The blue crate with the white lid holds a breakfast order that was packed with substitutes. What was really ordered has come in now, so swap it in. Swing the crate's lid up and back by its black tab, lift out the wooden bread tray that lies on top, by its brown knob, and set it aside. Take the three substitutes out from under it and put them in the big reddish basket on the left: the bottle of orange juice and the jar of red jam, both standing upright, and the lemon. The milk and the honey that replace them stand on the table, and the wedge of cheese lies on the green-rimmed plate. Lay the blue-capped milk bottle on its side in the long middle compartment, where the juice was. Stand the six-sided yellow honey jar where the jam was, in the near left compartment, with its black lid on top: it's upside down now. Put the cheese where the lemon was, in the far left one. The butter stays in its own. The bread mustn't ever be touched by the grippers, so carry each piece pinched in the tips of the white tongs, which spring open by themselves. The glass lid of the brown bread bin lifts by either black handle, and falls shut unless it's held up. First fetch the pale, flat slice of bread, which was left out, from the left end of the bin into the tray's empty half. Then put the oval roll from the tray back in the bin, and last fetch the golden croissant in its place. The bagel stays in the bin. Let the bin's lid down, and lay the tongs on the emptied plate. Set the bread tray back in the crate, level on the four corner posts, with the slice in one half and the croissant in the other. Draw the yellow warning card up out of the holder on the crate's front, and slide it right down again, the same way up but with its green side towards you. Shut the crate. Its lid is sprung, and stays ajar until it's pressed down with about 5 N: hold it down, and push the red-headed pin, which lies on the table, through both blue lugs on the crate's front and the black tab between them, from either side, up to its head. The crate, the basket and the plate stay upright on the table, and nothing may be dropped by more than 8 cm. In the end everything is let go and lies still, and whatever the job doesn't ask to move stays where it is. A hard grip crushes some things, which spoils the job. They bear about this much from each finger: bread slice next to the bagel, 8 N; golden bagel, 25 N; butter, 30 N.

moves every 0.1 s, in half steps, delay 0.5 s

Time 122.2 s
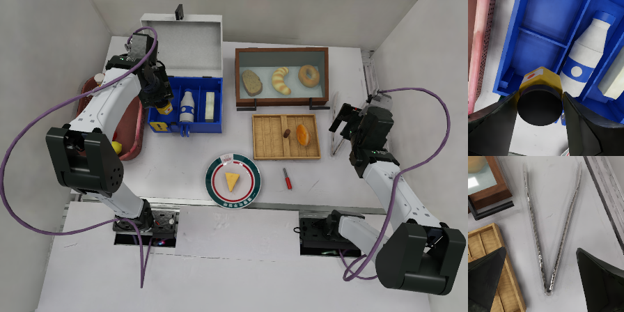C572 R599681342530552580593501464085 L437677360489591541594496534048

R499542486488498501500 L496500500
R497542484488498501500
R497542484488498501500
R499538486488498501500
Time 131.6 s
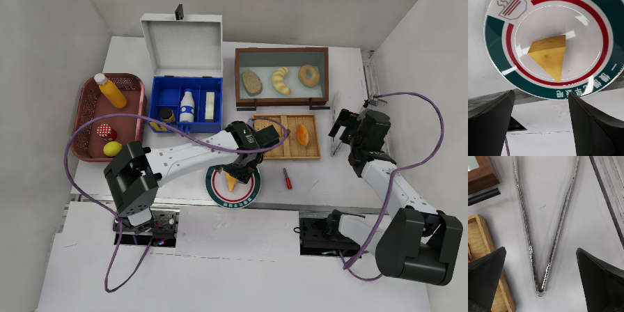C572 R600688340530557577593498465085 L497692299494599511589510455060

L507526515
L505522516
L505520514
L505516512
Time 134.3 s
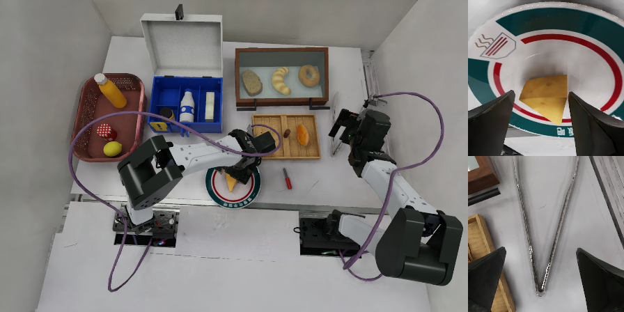C572 R600688340530557577593498465085 L498705302495599512588510454060

L502498498500500500495
L504500498500500500495
L487468491496502506495
L473436484493504513505
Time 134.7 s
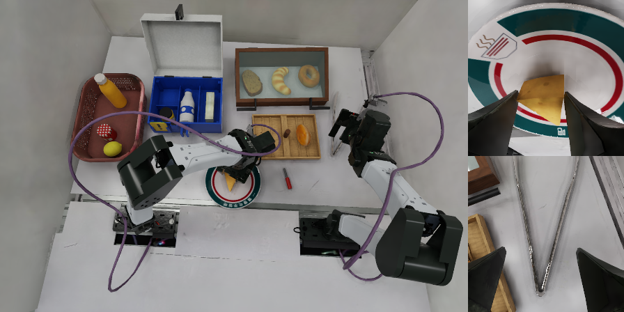C572 R600688340530557577593498465085 L497705302495599512588510454050

L471402492493512511500
L476378502494520504500
L465372535498534498500
L453372562500546494500
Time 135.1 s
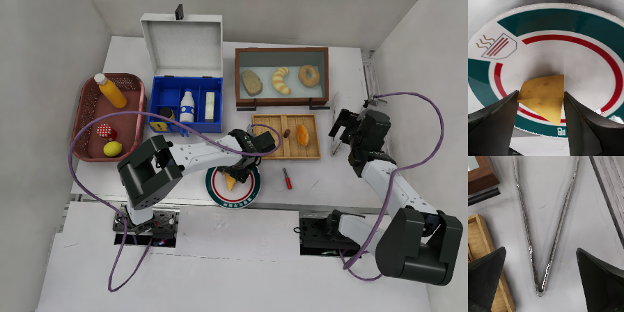C572 R600688340530557577593498465085 L497704301493599511588511454049

L433388587500556494500
L421404598498562494500
L417416599498566496500
L421420598498568494500
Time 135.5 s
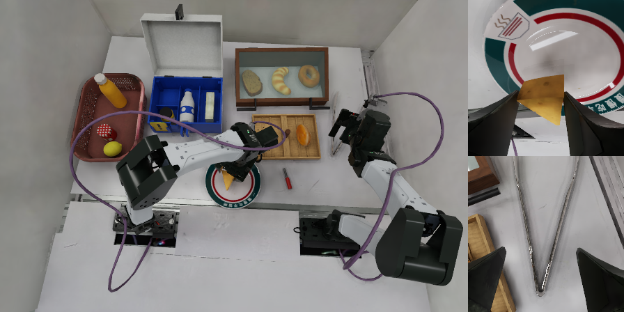C572 R600688340530557577593498465085 L495693303490599510584513447049

L425424600501570492500
L430430604501570492500
L428446606502570494500
L430462610502572494500
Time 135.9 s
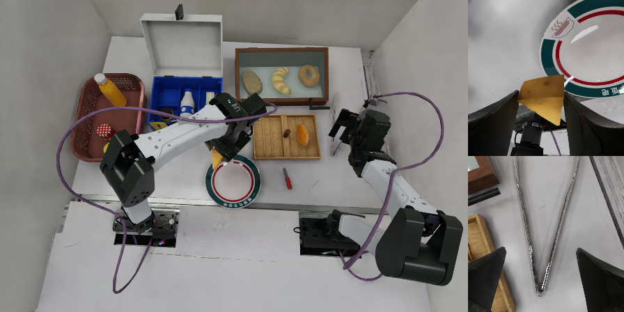C572 R600688340530557577593498465085 L482679322494599510569512429049

L430486608498572496500
L430500604496572498500
L431504600496572496500
L433502597496570496500
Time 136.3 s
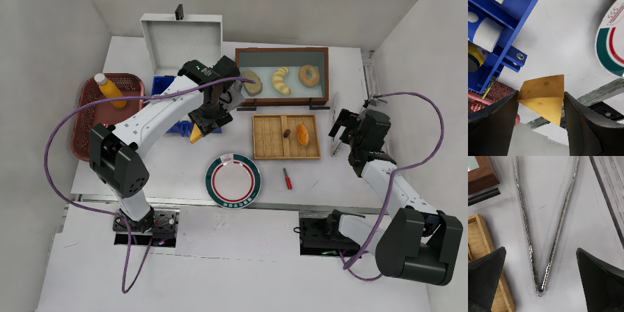C572 R600688340530557577593498465085 L471670337499599513551512415049

L434500601500566494500
L436500607504562494500
L449518598506546494500
L463534587508532493500
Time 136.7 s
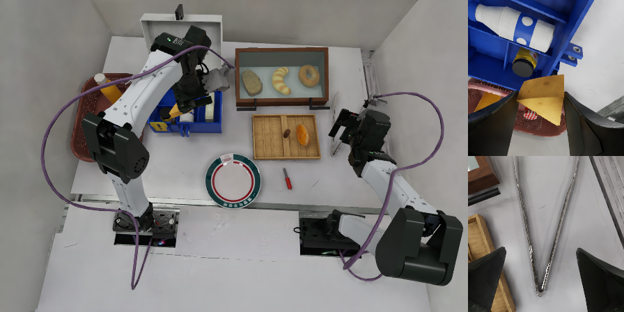C572 R600688340530557577593498465085 L455670357502599511522510403049

L484544555504518494500
L499544538504510494500
L510528527505506492500
L512522519505504492500
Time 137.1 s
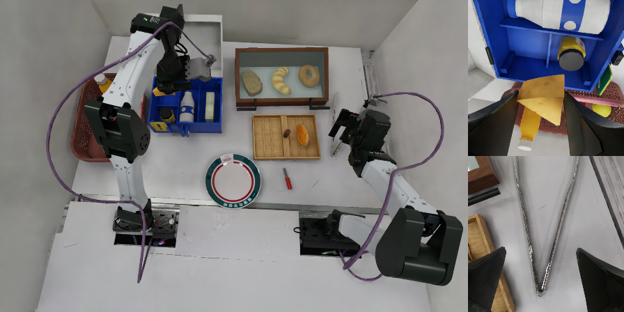C572 R600688340530557577593498465085 L442672375505599512500512401049

L509522509501502492500
L506524504498500494500
L506518504500500494500
L508514503500500494500
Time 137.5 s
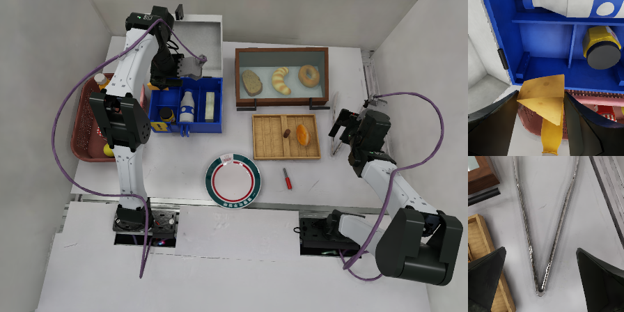C572 R600688340530557577593498465085 L439678379505599512495512401049

L508510503502500494500
L508508501502500494500
L508508501500500494500
L508506501500500494500
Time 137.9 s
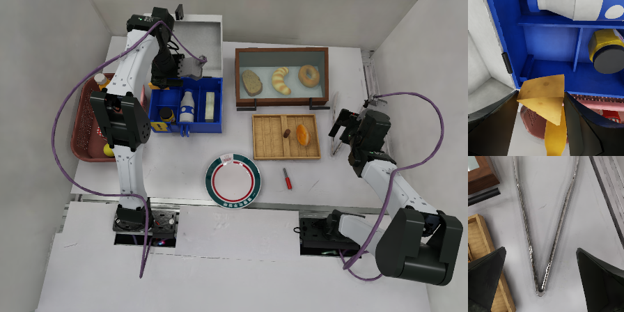C572 R600688340530557577593498465085 L439680380505599511495511401049

L508500501502500494500
L506500504
L504500502
hold
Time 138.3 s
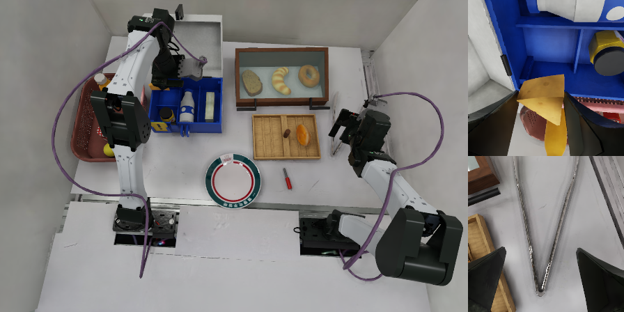C572 R600688340530557577593498465085 L439681380506599511495511401049

hold
hold
hold
hold
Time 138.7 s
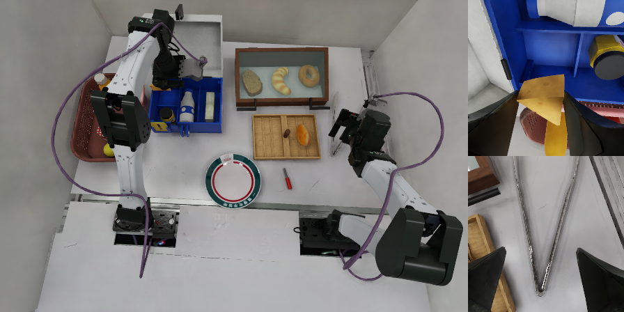C572 R600688340530557577593498465085 L440682380508599511495511401049

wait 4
R513466535535504491500 L503514510504504498490
R524432572571506480500 L508532519510506497490
R526448574585508477500 L510548519508506497490
R522482556580510476500 L510548519510508497490
R512524529555508482500 L510534521512506497490
R505544516541506485500 L510532519510506497490
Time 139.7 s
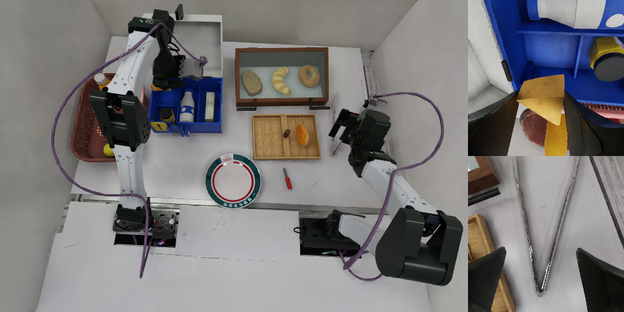C572 R600685342531552580593499464085 L440684380508599510495511401048

R500548506525502488500 L509528517510506497490
R498546498513500493500 L509526517510504497490
R498530498510500493500 L509532511508504497490
R498532496506500496500 L509530509506504498490
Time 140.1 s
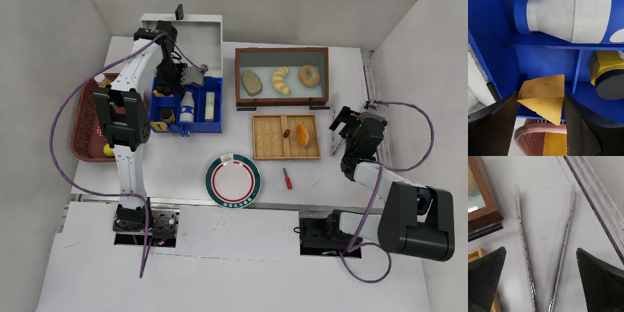C572 R603689348537530588592502461085 L440694380509599509494509401048

R500536496498498496500 L509524509504504498490
R500530500496498498500 L509518509
R503512508 L506516506
R505504514 L506520500500504500490
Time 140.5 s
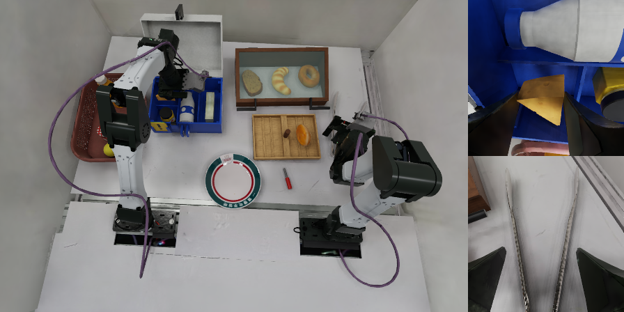C572 R604701349538526589592501460085 L440700380509599509494510401048

R503502510 L506514500
R498504504 L506504504
L506504504
L506504504
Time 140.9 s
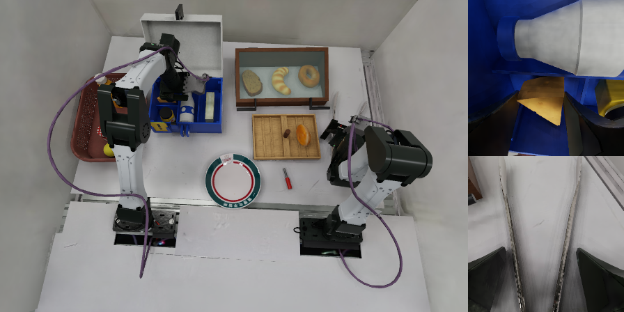C572 R604707349538529588592500460085 L440703380510599510494511401048

L506504502
L506504502
L506504502
L506504500
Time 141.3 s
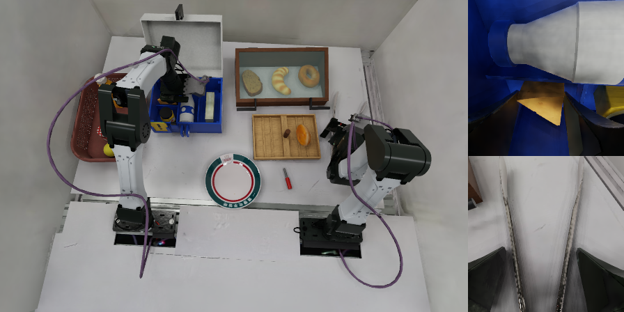C572 R604707350538528588592500460085 L440704380510599510494511401048

L506502500
L504504500
hold
hold
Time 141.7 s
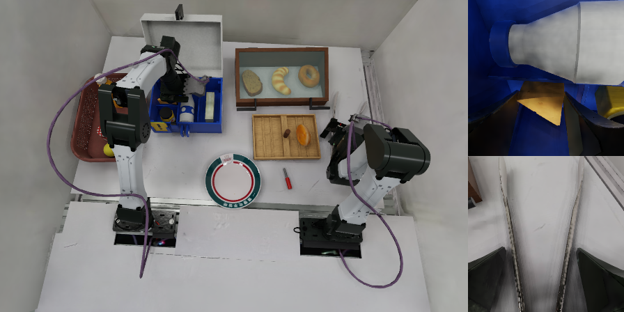C572 R604708350538528588592500460085 L440704380510599510493511401048

R500502496
hold
R500502498498502500468 L502502500498500500514
R500502498498502500468 L502502500498500500509
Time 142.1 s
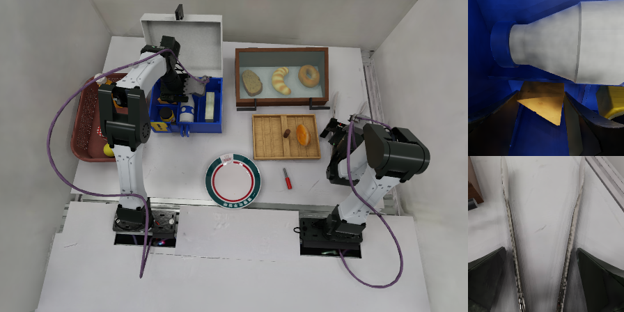C572 R604707350538527589592499461085 L440704380510599511493511401048

R500502498498502500477 L500502500498500500507
R500502498498500500495
hold
R502502498 L502494502
R500502498498500500506 L502494502
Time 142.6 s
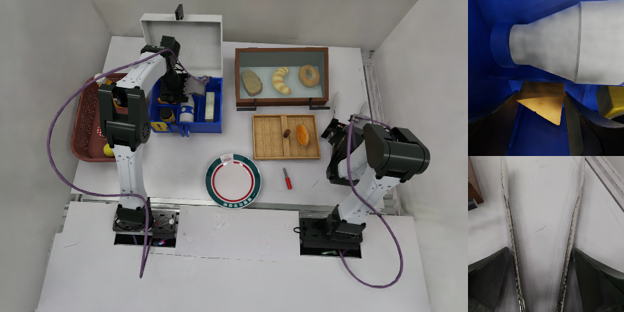C572 R604707350538527589592499461058 L440705380510599510493511401058

L499470488496500500500
L496450472488500501500
R497502482486500501500 L496422468488500501500
R495502464472500504500 L496404470490500501500
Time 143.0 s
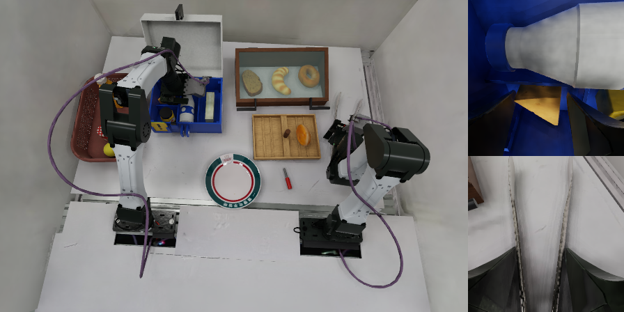C572 R604707350538527589592499461057 L440705380509599510493511401057

R491482457466498505500 L502382474500496498500
R490466451466496505500 L506362479508494495500
R476452450464488507500 L549364480525492488500
R466450444457480509500 L587366481542490479500
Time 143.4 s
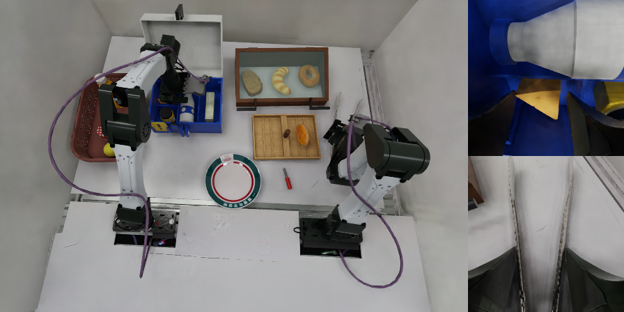C572 R604707350538527589592499461057 L440701379509599507493508401057

R456436449455470510500 L623390462546490474492
R451416458455464512500 L643416455548490470492
R445414460459462509500 L643440457546488468490
R438422457461462509500 L635454459542486469495
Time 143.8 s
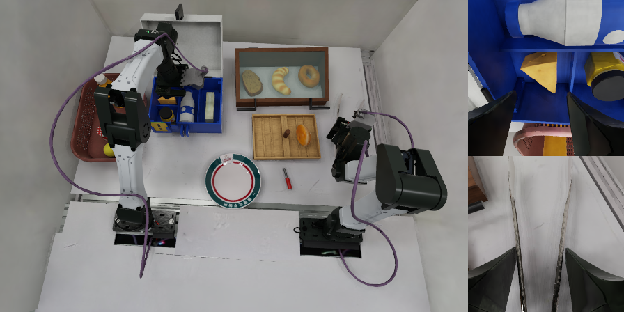C572 R603698346536536586593497462057 L441688379510599508493509401057

R432450449464464507500 L632452464544484467492
R428464447466468507500 L632442470550484466495
R420478446472470506500 L637442477555484462493
R420478450476472506500 L643444487559486457500
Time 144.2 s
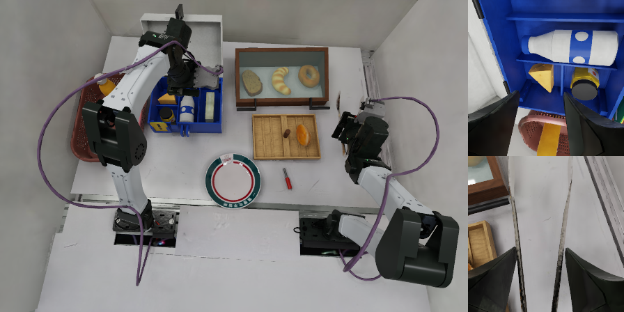C572 R597678341522550584597495477057 L464675366521594525493527404046

R424478456480474506500 L627488506553488458500
R429476461484474505500 L608528520547490462500
R438472473490478505500 L571560533532488473500
R444472482494482504500 L547572540523488484500
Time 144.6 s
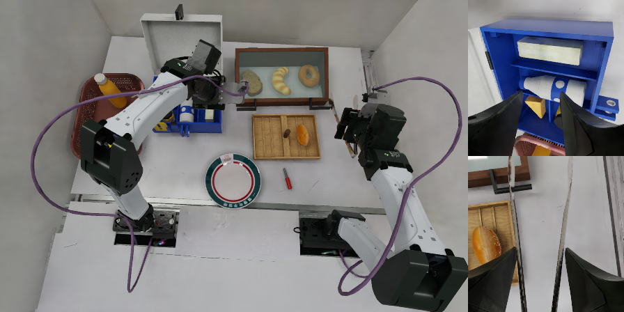C572 R589673334511562578599495490057 L483674357531588537495540408039

R457472491498486504500 L530562546513488491500
R464470501502490506500 L519552539510490493500
R472472506504494506500 L514528531508492493500
R477470510506496506500 L512512529509492491500
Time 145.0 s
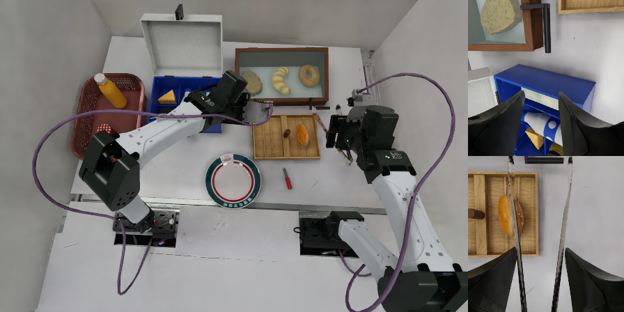C572 R578672326499570571600496505057 L502682353543576549498554416037

R481470514508496505500 L510502527509490491500
R485470517508498505500 L510496527509490491500
R487470517510500505500 L508488527511490491500
R487472517510500505500 L508482525511490491500
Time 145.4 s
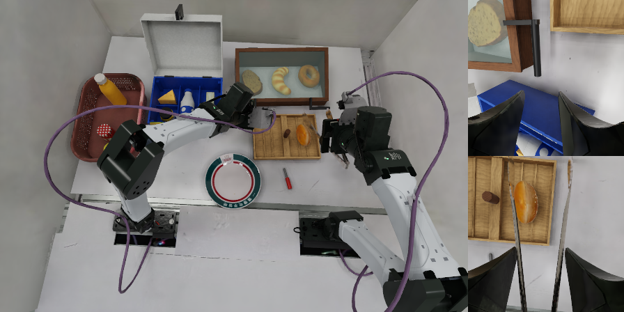C572 R573671323495573568599496511057 L505693356541577548498554416037

R487472517510500505500 L508476525511490491500
R487472519510500505500 L508474525511490491500
R489476517508500505500 L508476525511492491500
R493482515506500504500 L506478524511492491500
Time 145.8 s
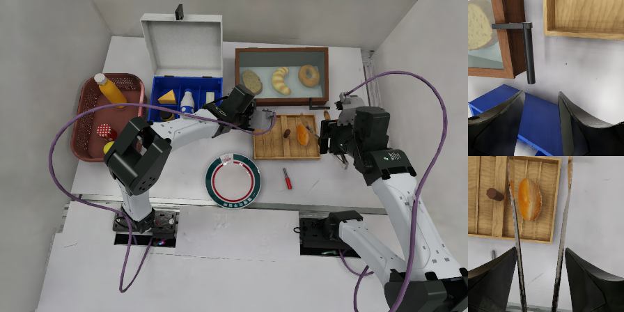C572 R573671323495573568599497512057 L505696356540578548498553415037

R497490510 L506480522509492491500
R497496508 L503484516508494493500
R498498506 L501490510506496496500
R498500506 L498492506
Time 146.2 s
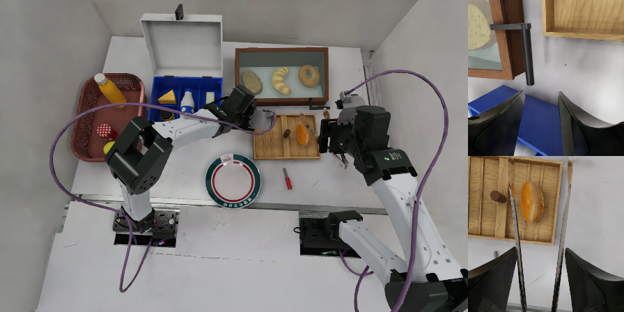C572 R572668324494571570599498511057 L506695357541577549499554416037

R498500504 L498496502
hold
L498502496
L498502496
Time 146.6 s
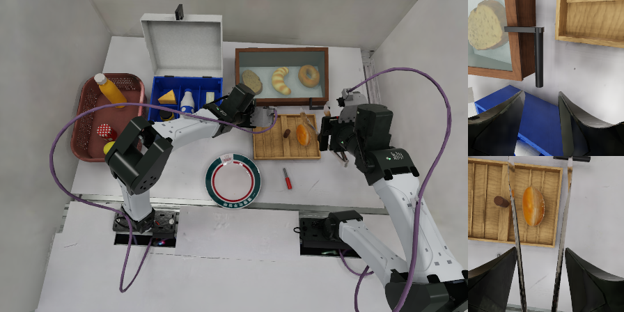C572 R571667325493571571599498511057 L506693359542574553503557418037

L498502496
L498502496
L498502496
L498502496
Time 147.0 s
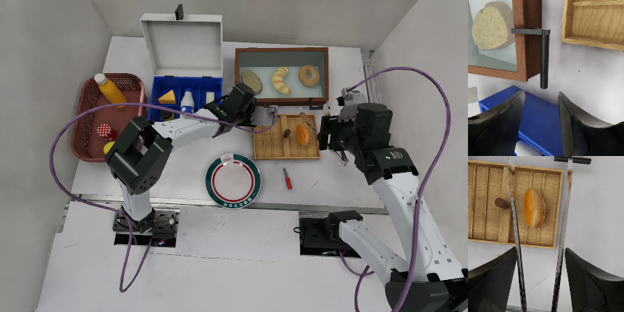C572 R571667325493570571599499511057 L507693359542573553504558418037

L498502496
L498502496
L504510506
L513518515500500500500
L520528521
L524538528
L529536532502500500495
L531530536502500498495
L531520534
L529516532
L522512524
L518512521
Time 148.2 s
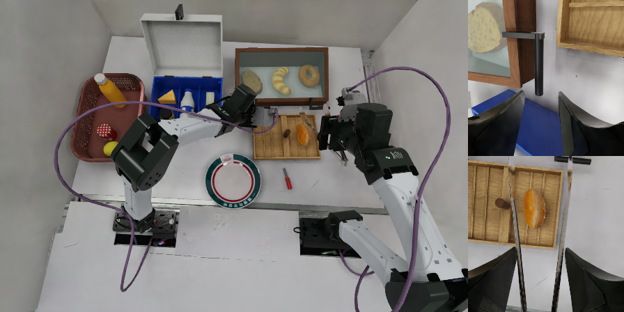C572 R571667325493570571599499511057 L508699361541575552503556417034

L515506519
L513502517
L513500515
L511500513
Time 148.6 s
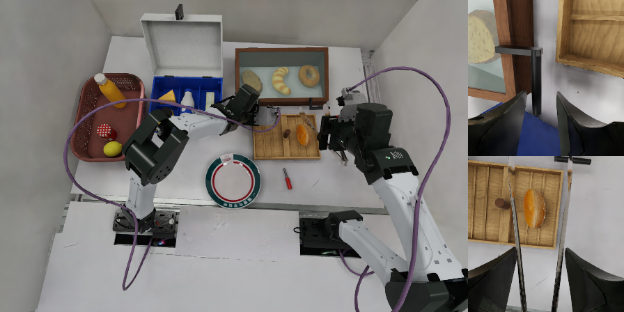C572 R571667325493570571599499511057 L511702364541575552503556417032

L511500513
L511500513
L509500511
L505502508
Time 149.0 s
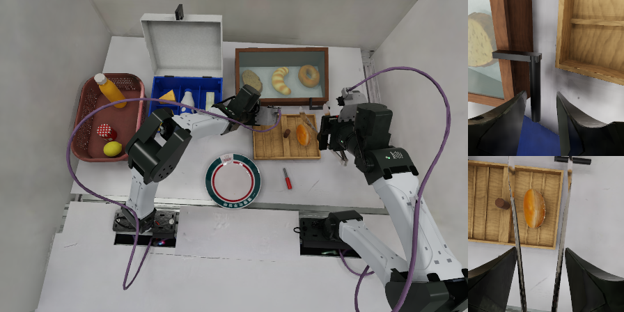C572 R571667325493570571599499511057 L511703364541574553503557418032

hold
hold
hold
hold
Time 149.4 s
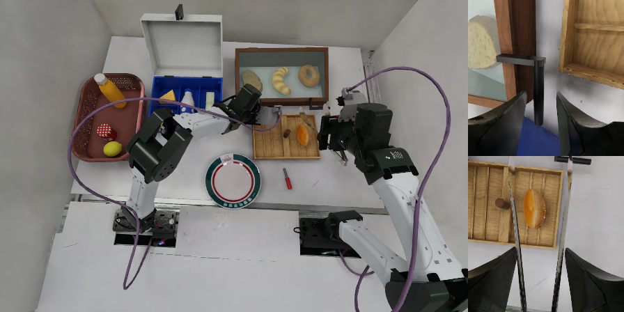C572 R571667325493570571599499511057 L512703366542574553503557418032

hold
L498500500500500500495
L498500500500500500495
L498500500500500500490
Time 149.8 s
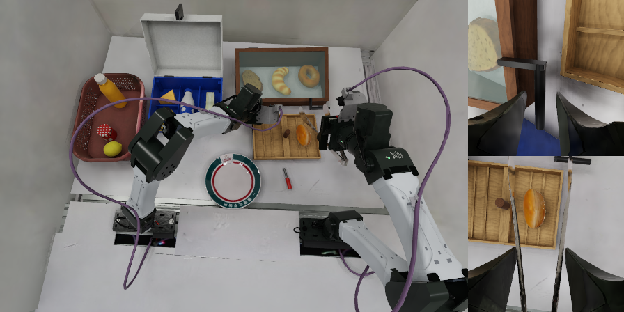C572 R571667325493570571599499511057 L513703366542574553503557418032

L498500500500500500490
L498500500500500500490
L498500500500500500490
L498500500500500502491
L498500500500500502493
L498500500500500500495
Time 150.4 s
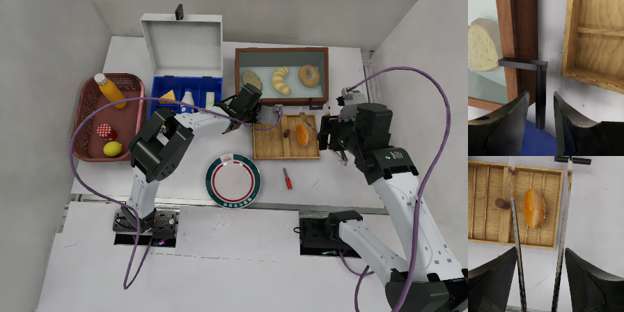C572 R571667325493570571599499511057 L513703366542573553503557418021

L498500500500500500495
L500500500500500500495
L503480492500506494505
L507462483499512488500
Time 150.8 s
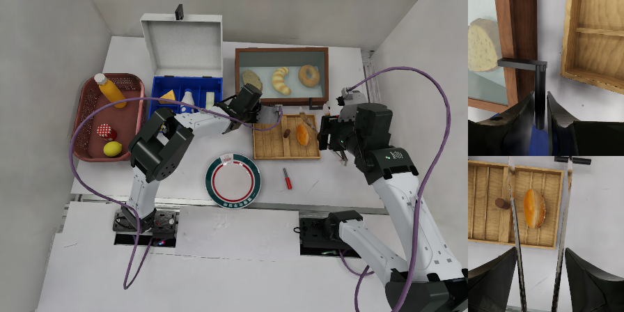C572 R571667325493570571599499511057 L513703366542574553503557418011

L506442477501516484500
L508422471500520480500
L507404465500522476500
L509394463500522476500
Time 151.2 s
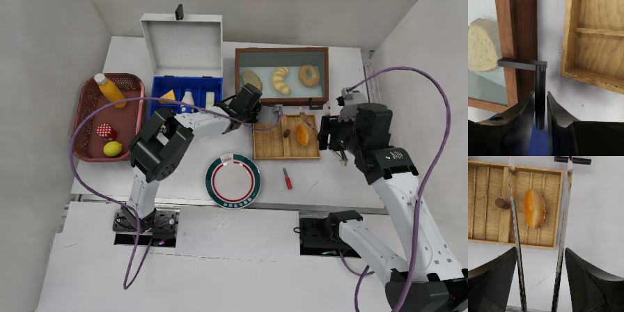C572 R571667325493570571599499511057 L513703366542574553503557418011

L509380463502526472500
L509366465504530470500
L510354473505534465500
L511344481507534465500
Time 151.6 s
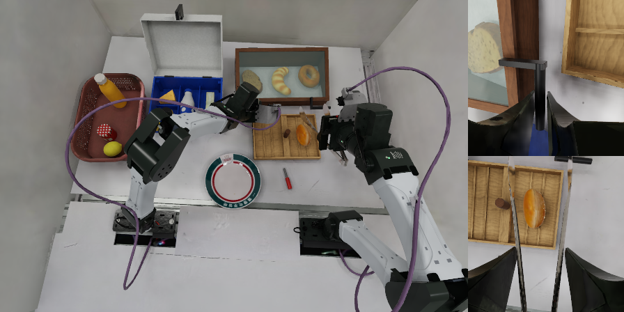C572 R571667325493570571599499511057 L513699365549571550503556417011

L510340495511536465500
L510334505513536465500
L510326519517534465500
L507314534525534462500
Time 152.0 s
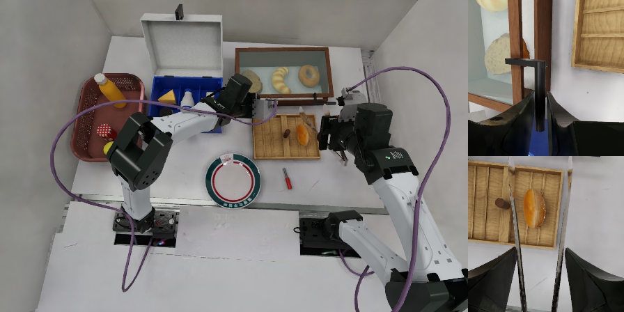C572 R571667325493570571599499511057 L513685363561565545503556417011

L504308552533530463500
L503308568539526463500
L502326578544520469500
L500360578540516477500
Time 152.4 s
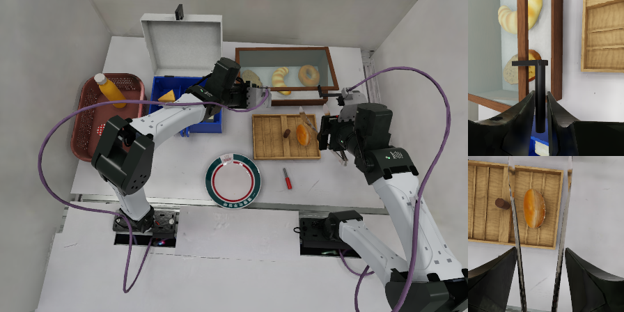C572 R571667325493570571599499511057 L513671364575557533500551414011

L499408564529516484500
L500432554523514488500
L500448548519512490500
L500456548517510493500
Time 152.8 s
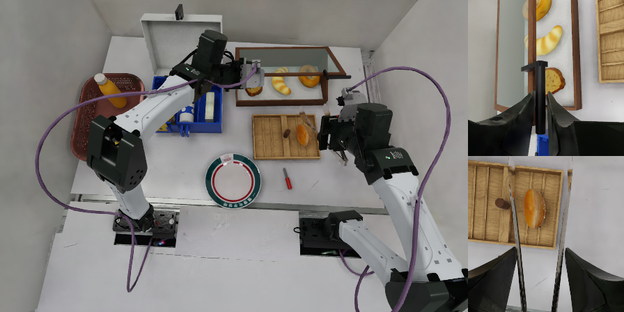C572 R571667325493570571599499511057 L513648373586540532502559420011

L499464542516508495500
L499472536516506495500
L498482526512504497500
L498486522510502499500
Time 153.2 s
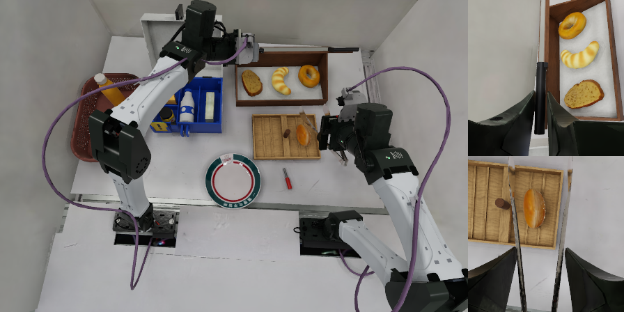C572 R571667325493570571599499511057 L512638382590531530502566425011

L498488520510500499500
L497490516508500499500
L499494510508500501500
L499494510508498501500
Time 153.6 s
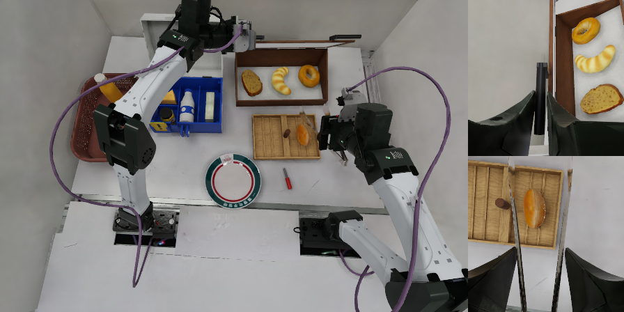C572 R571667325493570571599499511057 L512635386592528529502568427011

L499496510508498501500
L497496510506498502500
L499496508506500500500
L499496508
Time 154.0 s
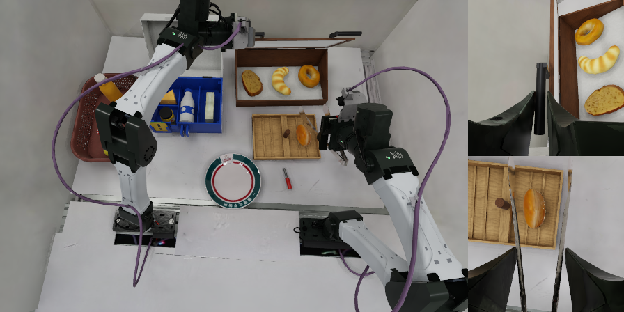C572 R571667325493570571599499511057 L512634388592527529502569428011

L498496506
L498496504
L498498504
hold
